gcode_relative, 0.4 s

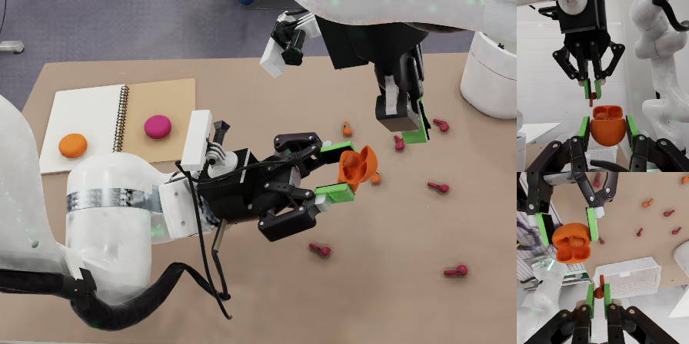R 363 -88 292, -8 -32 -94, 98 -19 -2, 16. L 342 -21 241, -9 -90 42, -99 10 1, 49. Camera -12 18 694, 61 10 -78, 7 -99 -8

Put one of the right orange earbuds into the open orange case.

T1 G91 G1 X-27.7 Y54.9 Z10.3 A-10.9 B2.0 C0.8 S0.4
T2 G91 G1 X0.0 Y0.0 Z0.0 A0.0 B0.0 C0.0 S9.0
